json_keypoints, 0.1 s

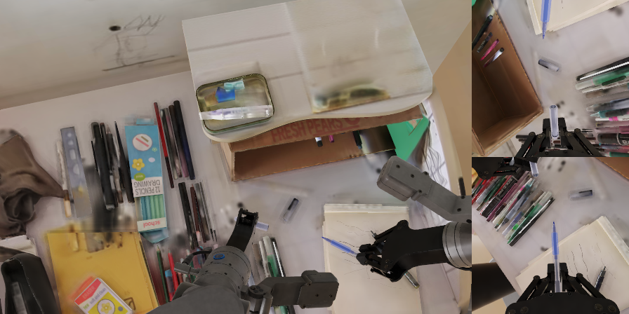R 284 -116 77, 8 64 -77, 80 -50 -33, 7. L 343 42 73, 55 -25 -79, -75 27 -61, 10. Camera 150 80 905, 34 -3 -94, -8 -100 0
{"right": {"points": [274.4, -192.7, 169.1, 273.5, -109.5, 81.6, 295.0, -122.9, 72.7]}, "left": {"points": [276.3, 72.0, 168.2, 331.5, 45.6, 63.9, 354.1, 37.5, 82.3]}}

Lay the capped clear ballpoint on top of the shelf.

{"right": {"points": [275.1, -190.1, 169.0, 276.7, -108.4, 80.6, 292.7, -118.4, 73.9]}, "left": {"points": [271.7, 35.4, 159.3, 337.1, -1.3, 65.1, 349.8, -8.5, 78.8]}}
